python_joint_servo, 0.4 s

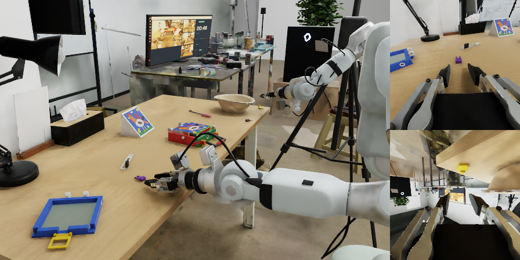R joints 14 9 -85 111 -90 -32 -66, 497 -565 75, 73 -62 -29, 65 76 1, 49. L joints 68 -49 -29 -94 -39 11 5, 605 376 14, 95 -13 -27, -14 -99 0, 41. Camera 121 1120 484, 40 -86 -33, -91 -42 0
right.servo_j([0.238, 0.151, -1.491, 1.938, -1.563, -0.561, -1.159])
right.gripper.move(0.049)
left.servo_j([1.180, -0.852, -0.502, -1.635, -0.684, 0.184, 0.081])
left.gripper.move(0.041)

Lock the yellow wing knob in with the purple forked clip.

right.servo_j([0.150, 0.274, -1.532, 1.812, -1.559, -0.691, -1.140])
right.gripper.move(0.048)
left.servo_j([1.050, -0.884, -0.427, -1.526, -0.654, 0.182, 0.103])
left.gripper.move(0.007)
